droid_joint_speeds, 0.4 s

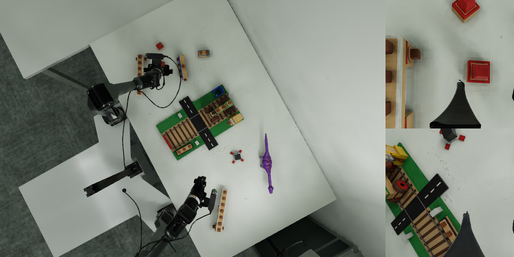R joints 21 61 -49 -1 53 61, 241 -208 195, 47 18 -87, -53 -73 -43, 47. L joints 4 95 -48 42 37 -88, 327 407 58, 26 43 -87, 85 -53 0, 55. Camera 294 -5 1331, 2 4 -100, 88 -47 0

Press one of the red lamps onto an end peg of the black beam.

[0.00, 0.00, 0.00, 0.01, 0.00, -0.01, 0.52, 0.08, 0.10, 0.04, 0.14, -0.16, -0.07, 0.44]
